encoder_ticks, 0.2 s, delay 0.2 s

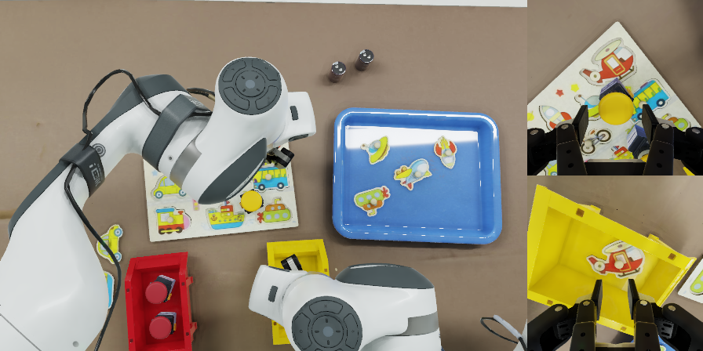R joints -44 74 103 -134 -71 91 -26, 326 -89 78, -1 -3 -100, 88 48 -2, 30. L joints -32 34 -13 -81 8 115 -6, 582 0 86, 0 -1 -100, -57 -82 1, 59. Camera 423 -11 867, 14 0 -99, 0 -100 1
1548,2887,3215,521,1243,3083,1757,30,1687,2430,1906,1123,2140,3360,1982,59

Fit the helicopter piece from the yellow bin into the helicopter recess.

1550,2905,3163,501,1187,3129,1774,30,1687,2423,1906,1113,2140,3364,1981,59
